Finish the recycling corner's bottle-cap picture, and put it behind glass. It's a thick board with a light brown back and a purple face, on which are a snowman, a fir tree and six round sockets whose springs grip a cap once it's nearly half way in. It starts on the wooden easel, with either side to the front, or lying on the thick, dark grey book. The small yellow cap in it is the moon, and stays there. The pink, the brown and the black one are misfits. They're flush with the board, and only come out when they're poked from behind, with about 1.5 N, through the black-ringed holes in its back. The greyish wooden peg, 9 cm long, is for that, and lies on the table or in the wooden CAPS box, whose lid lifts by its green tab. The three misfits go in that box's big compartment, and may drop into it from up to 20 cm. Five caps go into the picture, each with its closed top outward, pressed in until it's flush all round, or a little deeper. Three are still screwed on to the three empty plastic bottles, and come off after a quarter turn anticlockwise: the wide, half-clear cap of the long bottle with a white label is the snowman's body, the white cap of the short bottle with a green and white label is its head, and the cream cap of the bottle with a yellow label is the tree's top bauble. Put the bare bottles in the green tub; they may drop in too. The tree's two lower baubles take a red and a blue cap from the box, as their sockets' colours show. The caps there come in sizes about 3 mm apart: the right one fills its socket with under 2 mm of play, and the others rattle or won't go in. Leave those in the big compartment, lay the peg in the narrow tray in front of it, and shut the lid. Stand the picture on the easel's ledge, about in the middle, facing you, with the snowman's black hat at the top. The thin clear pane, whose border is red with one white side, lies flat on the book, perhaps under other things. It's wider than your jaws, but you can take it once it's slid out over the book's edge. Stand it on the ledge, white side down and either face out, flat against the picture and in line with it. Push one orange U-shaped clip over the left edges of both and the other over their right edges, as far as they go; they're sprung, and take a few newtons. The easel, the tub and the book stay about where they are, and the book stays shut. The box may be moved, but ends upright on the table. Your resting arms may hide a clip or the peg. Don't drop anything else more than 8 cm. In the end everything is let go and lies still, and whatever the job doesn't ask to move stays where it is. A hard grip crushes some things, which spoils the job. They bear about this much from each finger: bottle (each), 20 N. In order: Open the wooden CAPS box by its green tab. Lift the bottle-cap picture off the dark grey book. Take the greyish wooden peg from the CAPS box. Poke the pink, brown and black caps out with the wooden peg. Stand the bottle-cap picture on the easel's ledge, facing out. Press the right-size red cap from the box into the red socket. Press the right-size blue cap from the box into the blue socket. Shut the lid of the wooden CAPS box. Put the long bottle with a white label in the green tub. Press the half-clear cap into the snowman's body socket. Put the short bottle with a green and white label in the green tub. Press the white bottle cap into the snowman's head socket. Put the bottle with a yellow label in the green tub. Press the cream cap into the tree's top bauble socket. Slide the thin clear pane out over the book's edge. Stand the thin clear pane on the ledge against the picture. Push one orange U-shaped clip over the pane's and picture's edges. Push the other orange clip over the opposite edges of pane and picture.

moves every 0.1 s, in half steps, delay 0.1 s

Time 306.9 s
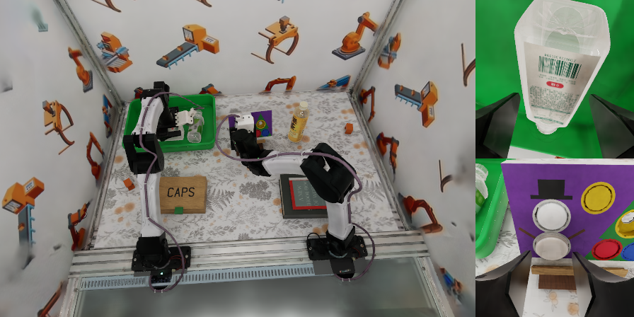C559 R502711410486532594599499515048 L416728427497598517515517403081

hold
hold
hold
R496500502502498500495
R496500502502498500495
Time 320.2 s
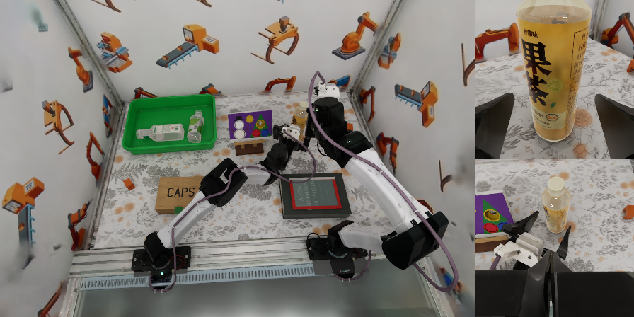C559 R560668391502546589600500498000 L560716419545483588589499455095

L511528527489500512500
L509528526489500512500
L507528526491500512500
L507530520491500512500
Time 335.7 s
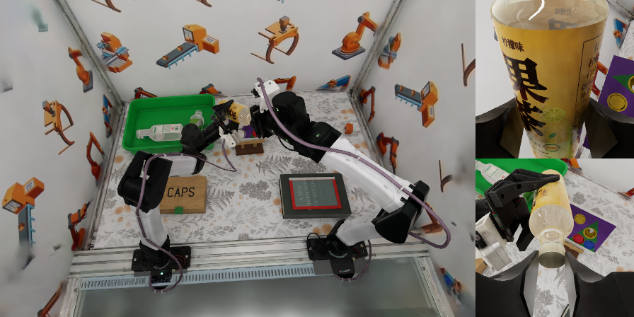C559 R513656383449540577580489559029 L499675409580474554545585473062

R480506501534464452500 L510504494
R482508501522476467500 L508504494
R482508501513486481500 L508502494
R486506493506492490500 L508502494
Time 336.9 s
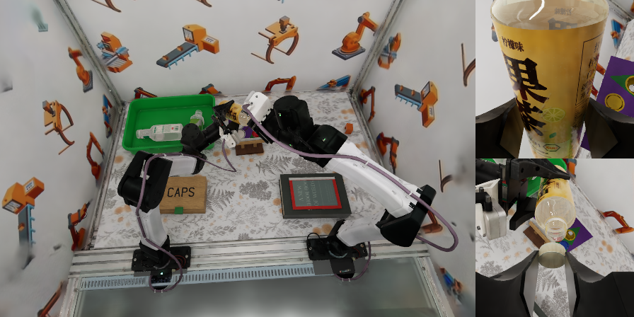C559 R514655377446542573560459569029 L499675409581475553545585472062

R492494498
R492494498
R492494498
R494494500
R496494502
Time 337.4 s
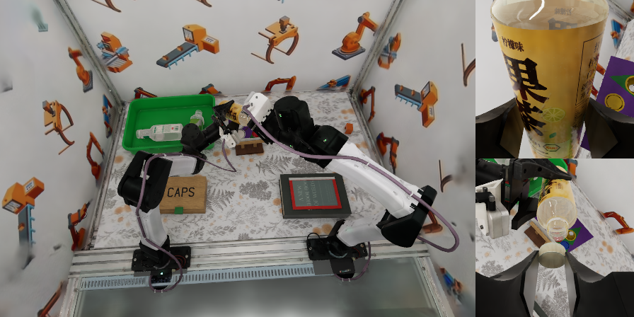C559 R514655376445542572560459569029 L499675409581475553545585471062

R498494504
R498494504
R496494502
R496496502
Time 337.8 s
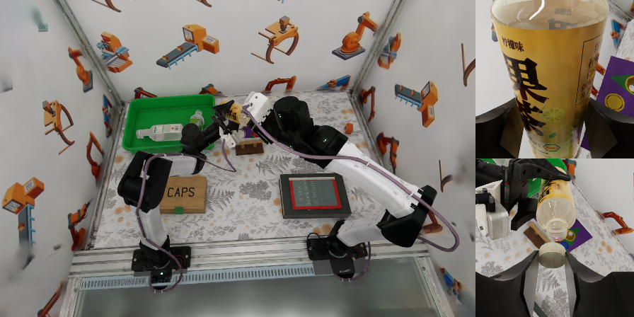C559 R514654376446541573561459568029 L499675409581475553545585471062

hold
hold
hold
hold
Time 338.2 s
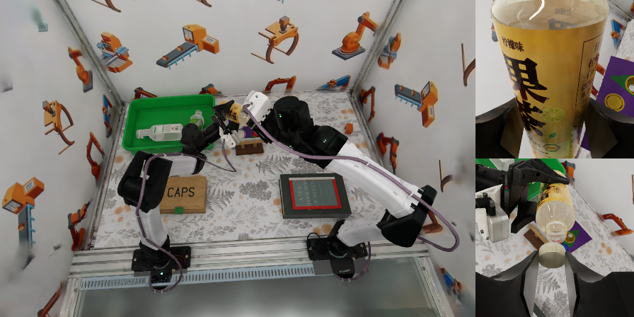C559 R513653377445540574561459568029 L499675409581475553545585471062

hold
R500504500
R500504500
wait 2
R512508505500508504500 L475520511482494507500
R522512511500518510500 L449542520461490514500
R520524537501530524500 L419546530451482518500
R515530563504540536500 L392544541449476520500
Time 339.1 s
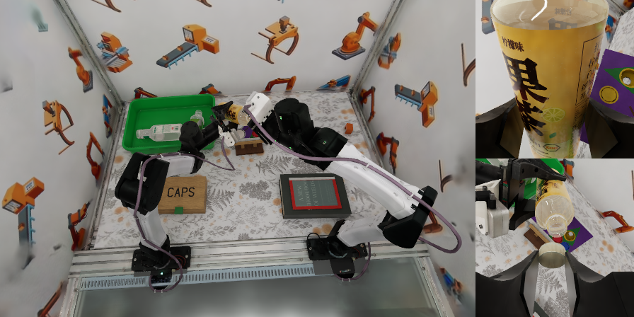C559 R514655377447539575565461566030 L496677410581483556542583465062

R512548579504546540500 L388552551451472520500
R514560585504548540500 L391554559453472518500
R514568587502548540500 L395556567457472520500
R512580591502546538500 L393554569461472520500
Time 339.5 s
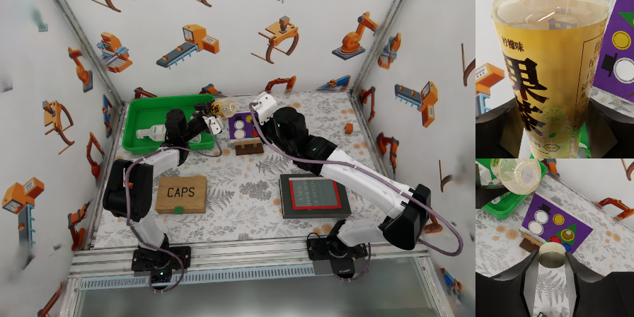C559 R517664386458531585582473550030 L478683418572504569542576451062

R512588591500544536500 L394564575461474522500
R514590589502544536500 L394586579457474522500
R514592587502542534500 L396612579451476524500
R516598585503540530500 L397620573449478524500
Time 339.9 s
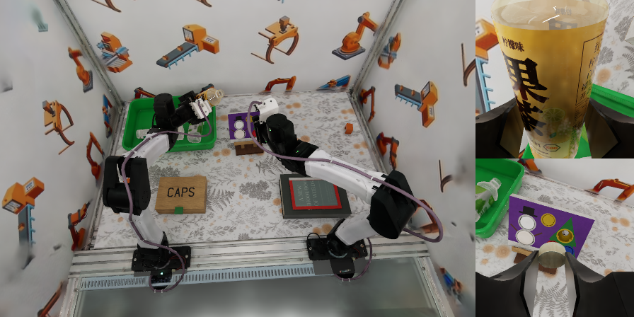C559 R519679398473527592594487531030 L463686430562520576544571445062

R516600579499534522500 L397616565449482522500
R519602569495528516500 L395612559447482520500
R515584561496520510500 L394612549445484517500
R511572557496514504500 L394618539441486515500
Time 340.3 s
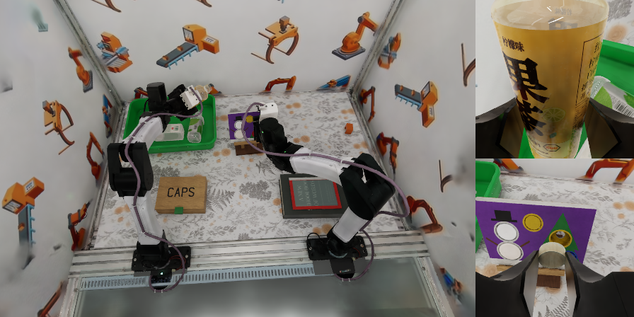C559 R521695410485527595599497516030 L447698442552541575546561435062

R508550544496508502500 L391618527441488513500
R504530534 L389620519439488511500
R499510528 L390612501446488508500
R495504528 L392604487450486502500
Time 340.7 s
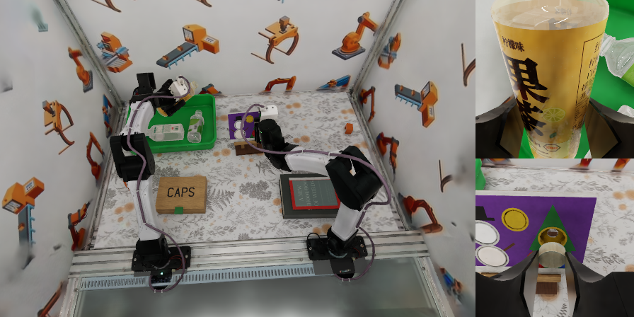C559 R522702414489529595599498512030 L430707452543558569550548428062

R495512526 L402588487464488500500
R499520526 L410568506478488501500
R499520522 L436576501484494501500
R497516518 L460588492484498501500
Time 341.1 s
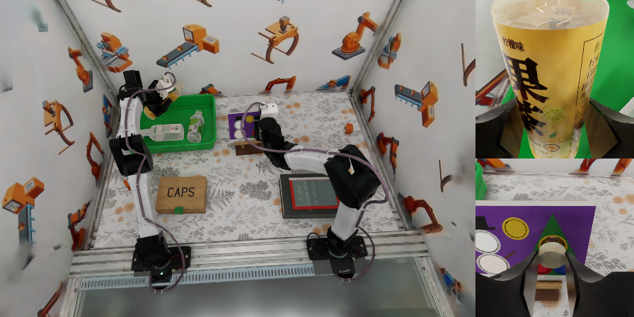C559 R522702416490528595599499511030 L414713454538565566557540428061

R495514516 L483584483482500501500
R495514514 L493576488484502501500
R495514514 L494568490486502501500
R495514514 L494566490486502501500
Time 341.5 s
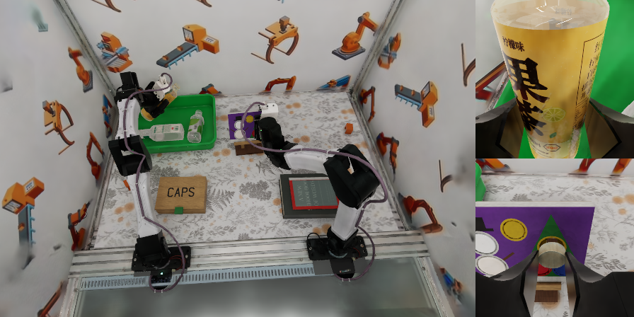C559 R522702417490528596599499511030 L411716454537567565558538428061

R497514512 L494562492488502501500
R500510506 L494558492488502501500
R498504502 L494550492490502502500
L494532494494502502500
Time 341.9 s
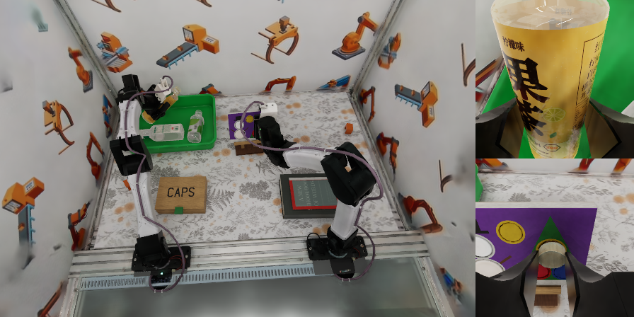C559 R522704418490529595599499510030 L411721453537569562558535426061

L494506498
L496492500
L496492500
R500504498 L498494500
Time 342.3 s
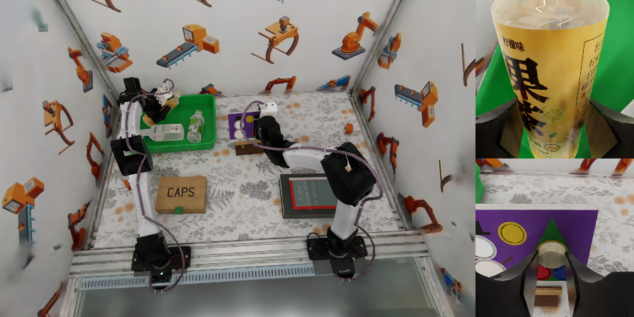C559 R522703418490528595599499511030 L411725453537571560557534425061

R500504498 L500494500
L502492502
L502488504
L500488504
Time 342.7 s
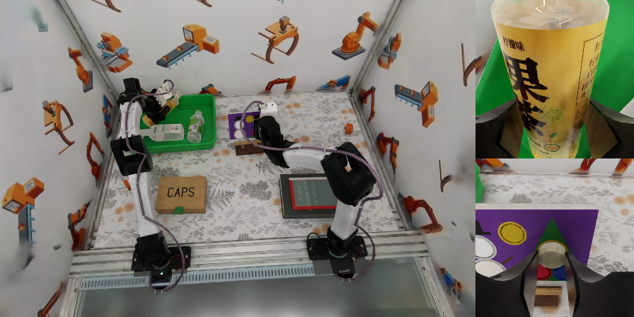C559 R522703418490529595599499511030 L410725452537571560557533425061

L502488504
L502488504
L502490504502500500527
L502490504502500500527
L502488504502500500514
L500490502
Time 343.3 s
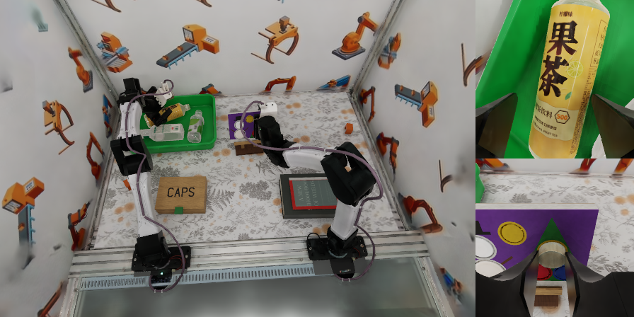C559 R522703418490529595599499511030 L410725452537571560557533425087

L500490502
L502494502
L502494502
L502496500
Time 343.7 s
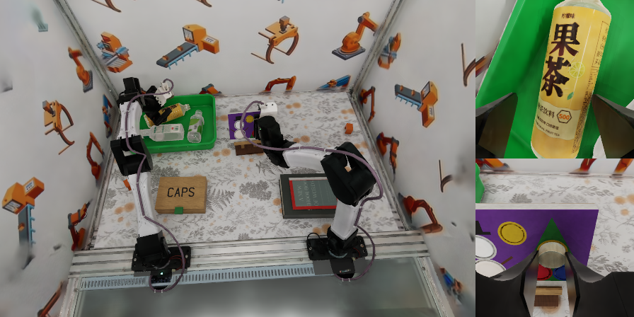C559 R522703418490529595599499511030 L410724453537570561557535425087

L502504496
L502508496
L502508496
L502506496
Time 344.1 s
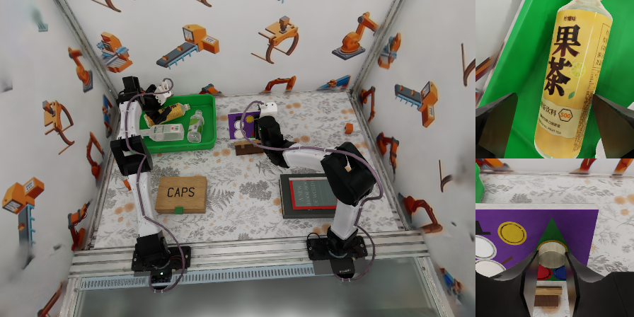C559 R522703418490529595599499511030 L410723453537570561557535425087

L502506496
L502506498
L502504498
L502504498
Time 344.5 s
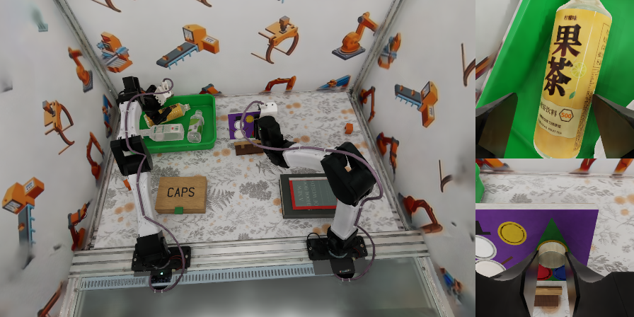C559 R522703418490529595599499511030 L410723453537570561557535425087

L500504498
L500504498
L500504498
L500504498
L500504498
L502504498
L500504498
R500502502 L502504498
hold
R500502504
R498502504502500500500
R498500506 L500496502
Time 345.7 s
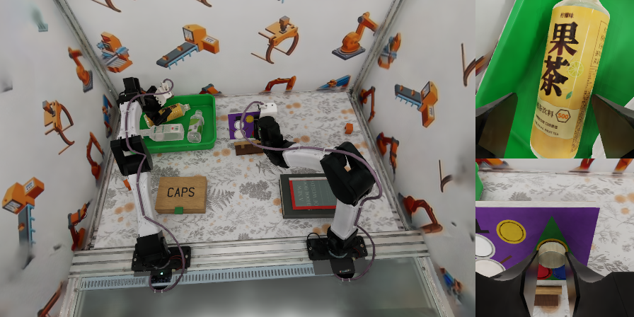C559 R522704418490529595599499511030 L410724452537571560557534425087

R500498506 L500494504
R498494508 L500496502
R498490508 L500494504
R500490510 L500496504
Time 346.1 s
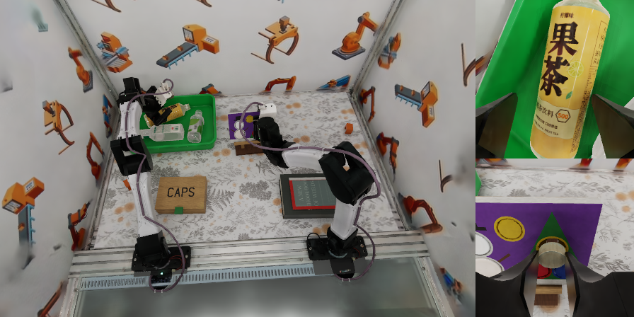C559 R522706418490530595599498511030 L410724452537571560557534425087

R500490510 L500496502
R500488510 L500496502
R500488510 L500496502
R500488510 L498496502
R500488510 L498496502
R498488510 L500496502
R500490510 L500496502
R498490510 L500496502
R500490508 L500496502
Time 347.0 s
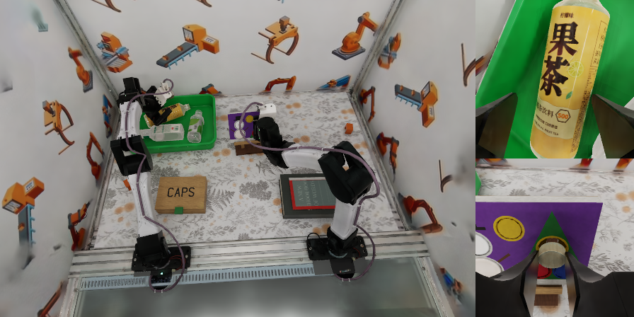C559 R522706419490530595599498511030 L410724452537571560557534425087

R500490506 L500496502
R500492504 L500496502
R500492504 L500496502
R500492504 L500496502
R500492502 L500496502
R500492502 L500496502
R500494500 L498496502
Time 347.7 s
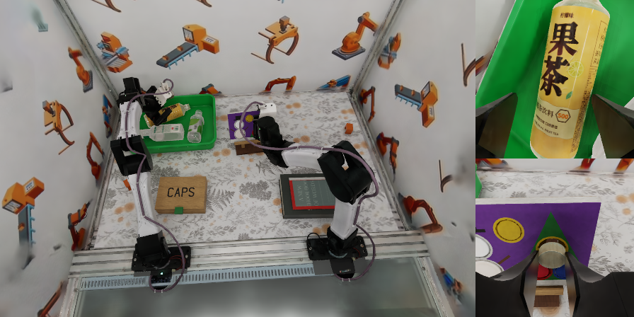C559 R522706420490529595599498511030 L410724452537571560557534425087

R500494500 L498496502
R500494500 L500496502
R500494500 L500496502
R498494500 L500496502
R498494500 L500496502
R498494500 L500496502
L500496502
R500510492 L500496502
R502514490496498496500
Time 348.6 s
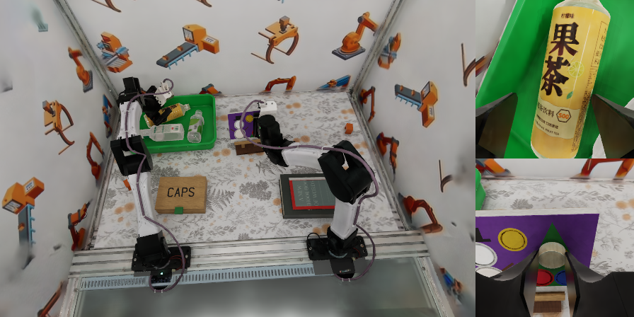C559 R521703421490526596599500511030 L410724453537571560557534425087

R500514492496498496500
R502514492496498496500
R502506496498500498500
R504498502500502500500
R502494498
R500492494
R499494488500496500500
R503496484498494498500
R505500478498494498500
R505496478498494498500
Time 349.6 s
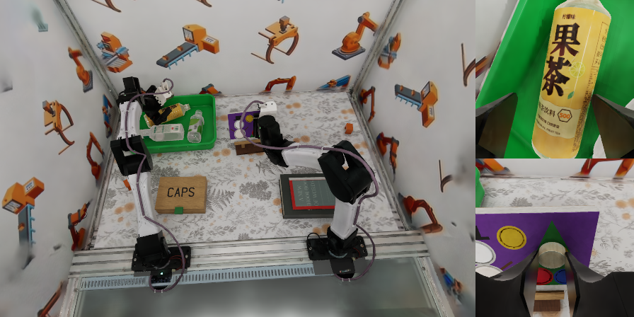C559 R522704420489527596599499511030 L410724453537571560557534425087

R503488482
R503480488
R502484492
R504488496
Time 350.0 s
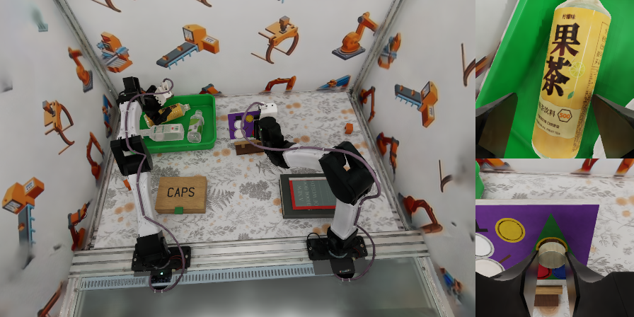C559 R522705419488528595599499512030 L410724453537571560557534425087

R504492498
R502494500
R502494500
R502492500
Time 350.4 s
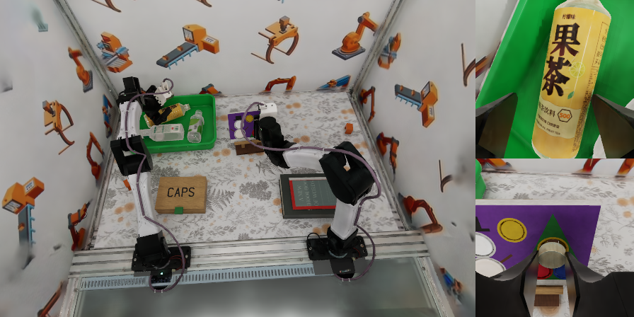C559 R522704419488528595599499513030 L410724453537571560557534425087

R504492500
R504492500
R504492500
R504492500
R504492500
R502494498
R502492498
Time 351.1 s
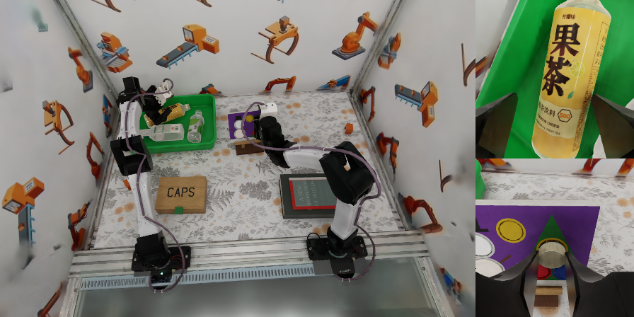C559 R522705419487528595599498514030 L410724453537571560557534425087

R500494498
R500494498
hold
hold
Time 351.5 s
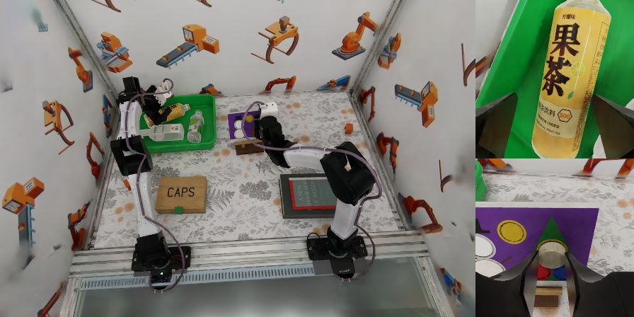C559 R522704419487527595599499514030 L410724453537571560557534425087

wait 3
R500502500
R500502502
R500502504
R498504506502500500500
R498504508
R498504508
R498504510
R497506512
R497506512
R497506512
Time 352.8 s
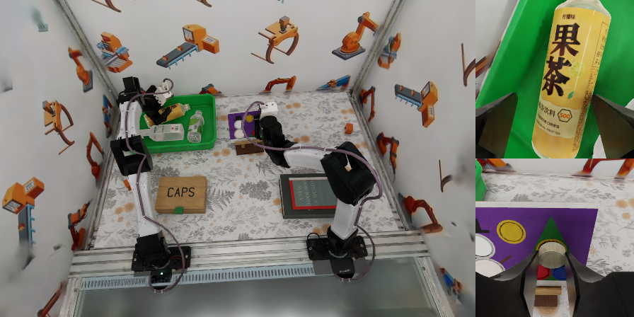C559 R522704419487528595599498514030 L410724453537571560557534425087

R495506512
R495506512
R495506512
R493506512
R494506510
R494506510
